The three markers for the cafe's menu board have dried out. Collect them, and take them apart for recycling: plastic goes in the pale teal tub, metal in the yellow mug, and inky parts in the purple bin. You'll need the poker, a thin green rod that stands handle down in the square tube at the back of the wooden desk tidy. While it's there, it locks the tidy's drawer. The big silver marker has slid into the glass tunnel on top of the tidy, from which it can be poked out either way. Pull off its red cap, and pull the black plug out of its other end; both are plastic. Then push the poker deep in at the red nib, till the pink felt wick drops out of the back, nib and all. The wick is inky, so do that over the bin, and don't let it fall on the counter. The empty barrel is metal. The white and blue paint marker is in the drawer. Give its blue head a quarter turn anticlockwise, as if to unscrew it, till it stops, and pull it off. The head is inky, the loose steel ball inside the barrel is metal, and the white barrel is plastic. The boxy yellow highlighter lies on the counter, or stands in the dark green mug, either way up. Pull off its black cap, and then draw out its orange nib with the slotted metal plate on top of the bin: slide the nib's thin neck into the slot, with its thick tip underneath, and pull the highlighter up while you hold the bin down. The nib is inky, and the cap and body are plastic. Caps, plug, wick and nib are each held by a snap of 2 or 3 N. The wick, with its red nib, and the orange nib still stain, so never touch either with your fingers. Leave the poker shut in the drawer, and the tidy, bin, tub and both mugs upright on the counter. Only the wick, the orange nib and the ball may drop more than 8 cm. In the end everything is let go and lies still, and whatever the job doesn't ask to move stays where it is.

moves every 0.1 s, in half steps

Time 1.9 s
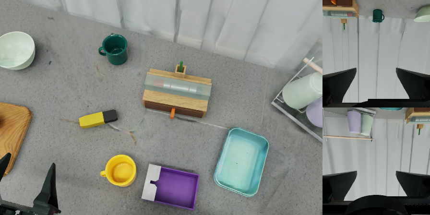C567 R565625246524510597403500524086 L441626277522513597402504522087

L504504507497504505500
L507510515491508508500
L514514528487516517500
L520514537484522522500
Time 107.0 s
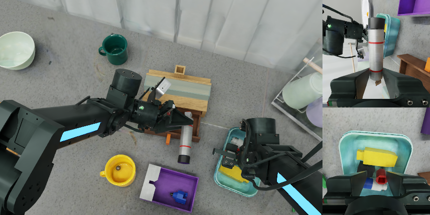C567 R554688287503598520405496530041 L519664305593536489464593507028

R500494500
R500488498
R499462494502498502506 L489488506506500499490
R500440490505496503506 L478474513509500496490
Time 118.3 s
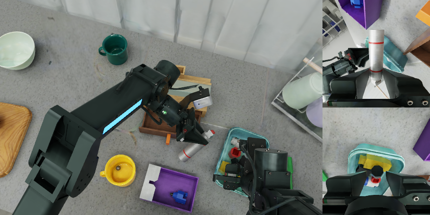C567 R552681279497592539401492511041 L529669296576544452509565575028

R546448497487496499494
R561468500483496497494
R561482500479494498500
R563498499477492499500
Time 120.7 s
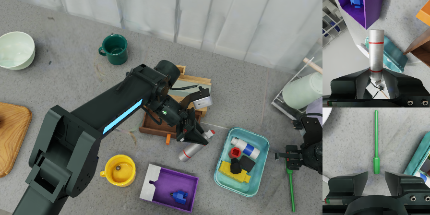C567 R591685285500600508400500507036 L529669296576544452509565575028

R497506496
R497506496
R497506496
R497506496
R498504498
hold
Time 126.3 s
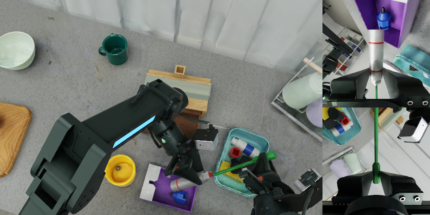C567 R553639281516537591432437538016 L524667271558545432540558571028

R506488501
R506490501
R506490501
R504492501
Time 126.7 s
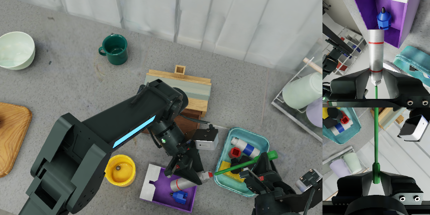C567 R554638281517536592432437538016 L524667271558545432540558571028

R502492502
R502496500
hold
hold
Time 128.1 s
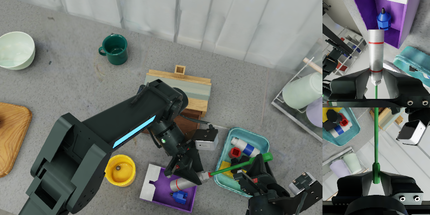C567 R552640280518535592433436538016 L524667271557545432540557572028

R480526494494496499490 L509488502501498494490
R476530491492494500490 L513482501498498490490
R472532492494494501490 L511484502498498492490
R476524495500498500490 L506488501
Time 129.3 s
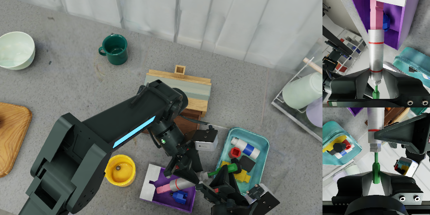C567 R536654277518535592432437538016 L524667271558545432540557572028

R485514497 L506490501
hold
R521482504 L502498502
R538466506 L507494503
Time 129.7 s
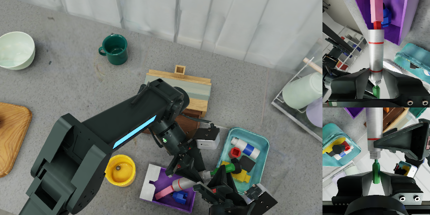C567 R537652278518534592433436537016 L526665271559544432541556572028

R551458508 L511490504
R550460506 L514490499
R550462506495496497490 L514492499
R549462508495496497490 L512494500
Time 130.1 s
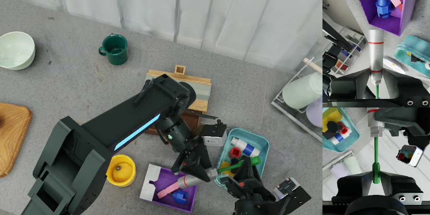C567 R548642280519533592434435537016 L529662272559544432541555572028

R547464509495496497490 L513498501
R544466507495498497490 L510500500497500505490
R531480504495498497490 L506502499
R523484503495496497490 L504506497
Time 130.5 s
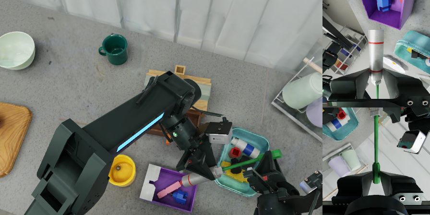C567 R555636281518533592433435537016 L531660273559544432541556572028

R523486503 L502508498
R523484503 L502508498
R517488503 L502508500
R515492503 L500508500
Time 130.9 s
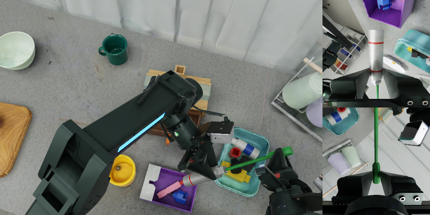C567 R559632282519534592433436537016 L532659273559545432541556572028

R511492504 L500508498
R509490504 L500508498
R507492503 L500510498
R507494503 L500510498
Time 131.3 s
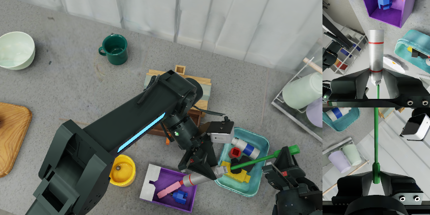C567 R562631282519535592433436538016 L532659273558544432541556572028

R507492503 L500510498
R503492504 L500510498
R498496502 L500508500
L500506500
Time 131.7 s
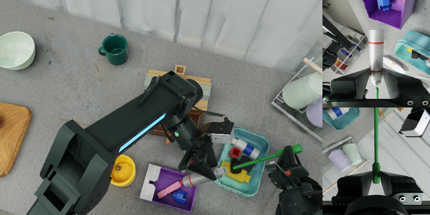C567 R563630282519535592433436538016 L532660272558544432540557572028

hold
hold
hold
hold
hold
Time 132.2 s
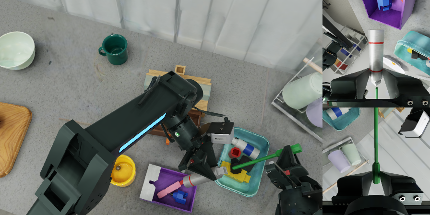C567 R562630282518535592432437538016 L532660272558544432540557572028

hold
hold
R491512508495504503490 L485498505504494499490
R481524516489506508490 L469494510507490496490
R471540526482512512490 L453482522514482491490
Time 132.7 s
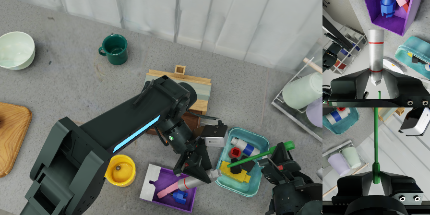C567 R559633285518539590434437541016 L527661271560545434537557573028

R466552532477516515490 L443476530521476485490
R469550527477516515490 L449480529520478486490
R468552525477516515490 L455482528519478484490
R467554529475518515490 L453482520519478484490
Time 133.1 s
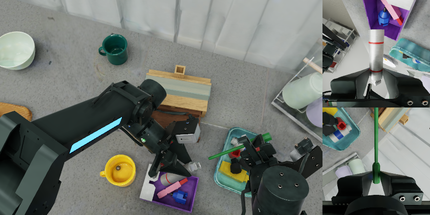C567 R552641291520553582443438554016 L516659275571547448529547583028

R467554527477516515490 L457478521519478484490
R466556525476518513490 L462478522521476481490
R465558528474518513490 L461478520521476481490
R466554525474516513490 L465480517519478484490
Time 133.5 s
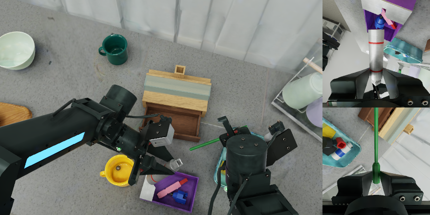C567 R544650298521566572453442567016 L507657277581546464519537591028

R468556523474518513490 L467478517521478483490
R466560523472518514490 L466480513523476481490
R468558521474516513490 L468480515521478481490
R468558521474516513490 L471480516523478481490
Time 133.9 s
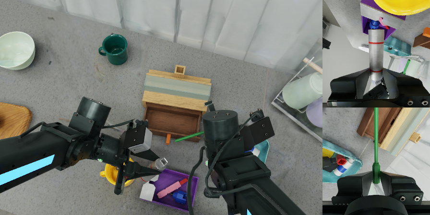C567 R537659304520578560464449578016 L500657278588543481507527596028

R462560524472516514490 L466482515523478483490
R461558520472516514490 L470482512523480483490
R462560516470516514490 L466482515523480483490
R461564518470516514490 L462484514525478483490
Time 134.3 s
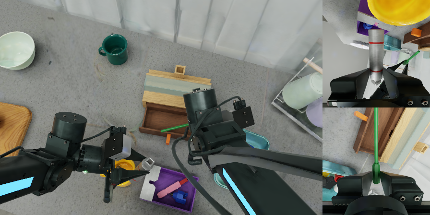C567 R529668311516587546475458587016 L493657278593537497495518598028

R464560515472514512490 L464484514523478483490
R464562514470514512490 L454486516527476482490
R463562518470516512490 L441490520529474482490
R476548503477512507490 L459490517522482487490
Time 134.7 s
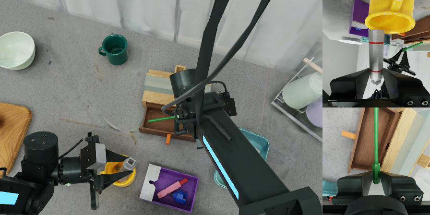C567 R522676318511594532485469594016 L483658280595529516481509598028

R489534488482508502490 L477504515518490490490
R498520490490504500490 L482524510515494493490
R499518494494504499490 L483520506511494496490
R502518489494504499490 L493514507512498498490
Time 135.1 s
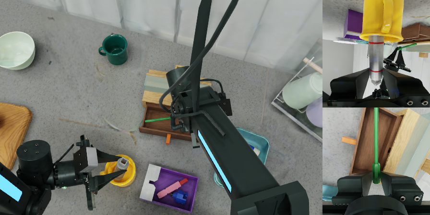C567 R520678318510595529487473595016 L480663281595525521477506597028

R504516489493502497490 L501518504510500498490
R504512489493502497490 L500526502508500498490
R504514489495502497490 L501516504510500498490
R504514489 L499504506510500498490
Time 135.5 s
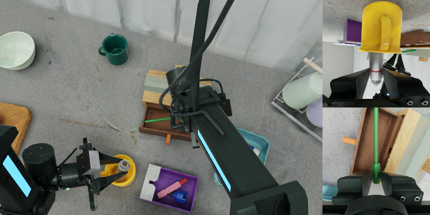C567 R520679317510596527488474596016 L480669281595525521477505597028

R504512491 L499502506508500498490
R503506495 L501504504508500498490
R504504497 L500506502506500499490
R504504497 L498504502506500499490
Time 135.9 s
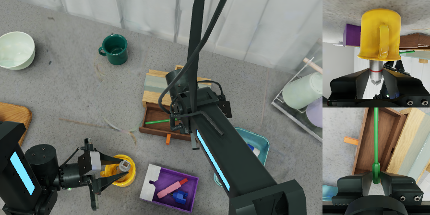C567 R520680316511596526488475596016 L480671281595524520478505597028

L498504502506500499490
L500500502508500498490
L500496502508498500490
L499492504508498500490
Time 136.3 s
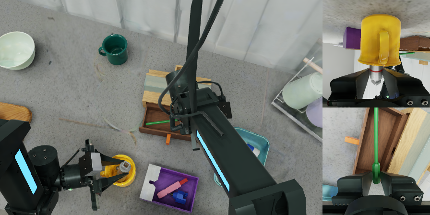C567 R521680316511596526488475596016 L480673281595524520478505597028

L499494504506498499490
L499494504506498499490
L499492504506498501490
L499490504506498501490
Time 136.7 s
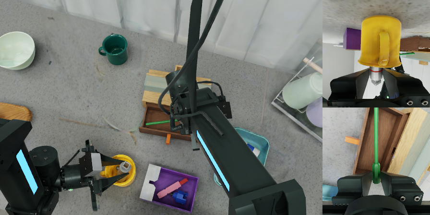C567 R521680316511596526488475596016 L480673281595524520478505597028

L499490504506498501490
L499492506506498501490
L499494504
L500496502
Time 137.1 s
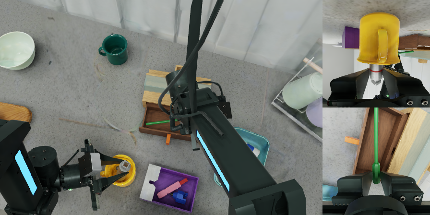C567 R521680316511596526488475596016 L480672281595524522477503597028

hold
hold
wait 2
R500506502 L500500500500502500515
R500512502 L500500500500502500515
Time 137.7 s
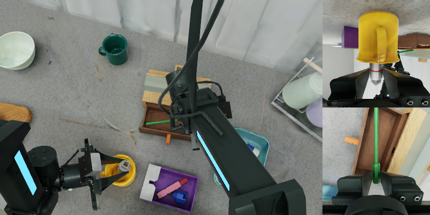C567 R521680316511596526488475596016 L480672282595524522477501597034

R498528502 L494500499500500498513
R500540500498500502490 L489502494
R500546500 L463488489496498501500
R498542500 L442478485497498505500
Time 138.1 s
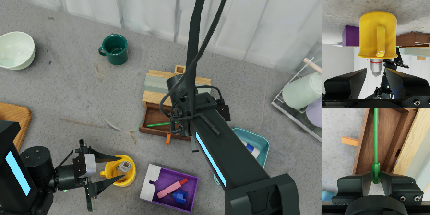C567 R521687317511596526489475596016 L476669281594524523476501597041

R496526501 L455482489
R494514499 L466474484495498507519
R494508499 L468456482494494511519
R496508499 L467456486496492511511
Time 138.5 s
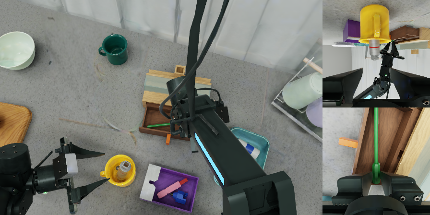C567 R521689317511596527489475596016 L468661280592528526473498596059

R495508497498500502514 L477476486492492512500
R495506497498500502509 L484486491492494510500
R495502495498500502507 L491494496495496505500
R495496495 L495502497495498503500
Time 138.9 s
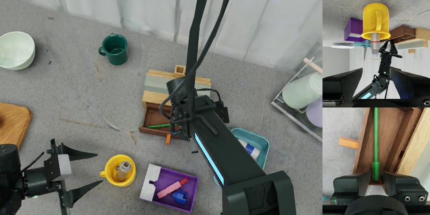C567 R521689317511596526489475596025 L466658278590532528470499596059

R491470486 L498504500
R485444477
R472440461503498504500
R462452446505498503500
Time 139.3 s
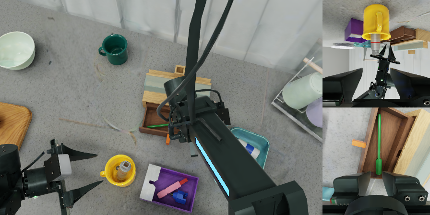C567 R519681311510596527488475596025 L466658278590533528470500595059

R468474454
R470504461507502503475
R473530459509502504475
R477530468507502503488
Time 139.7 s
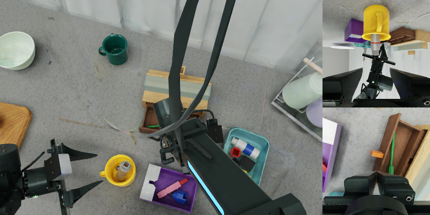C567 R514684302510595528488473595000 L466658278590533528470500595059

R483528497507500503500
R494534520507502503500
R502534530
R506520540
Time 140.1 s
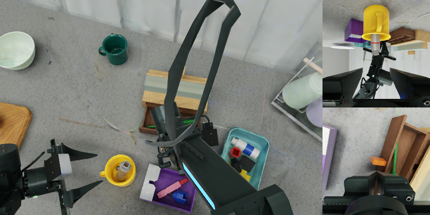C567 R513689305509595531490470595000 L466658278590533528470500595059

R508500558
R511498561
R511500561
R510500557
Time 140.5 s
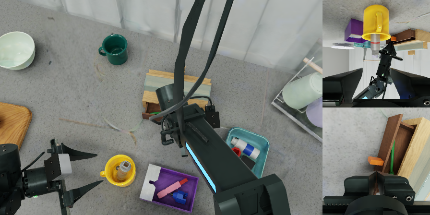C567 R515689317509594532491469594000 L466658278590533528470500595059

R508502547
R506502538
R503504526
R503504516
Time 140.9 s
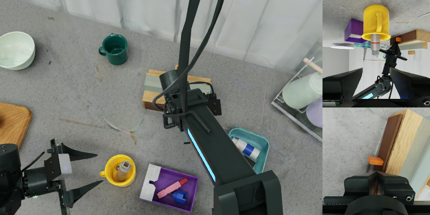C567 R516689324509595531490470595000 L466658278590533528470500595059

R499502506
R498500502
R499484484
R499470464
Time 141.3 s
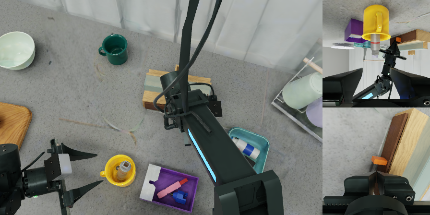C567 R517688321509595529490471595000 L466658278590533528470500595059

R508448458503498504540
R517438462503498505540
R523444465501498506540
R530448469500498508530
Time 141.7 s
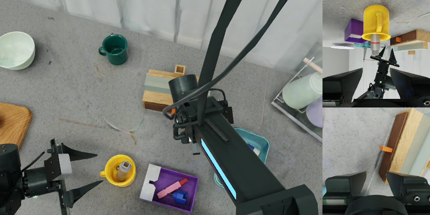C567 R521678313508595530491470595048 L466658278590533528470500595059

R531454471500496508517
R530458477499496506506
R523464481501496506500
R511478485
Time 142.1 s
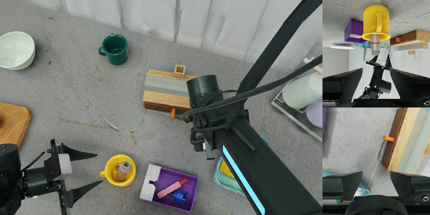C567 R527671309505595530491470595059 L466658278590533528470500595059

R508482490
R507482493
R508480490
R506482491499498504500
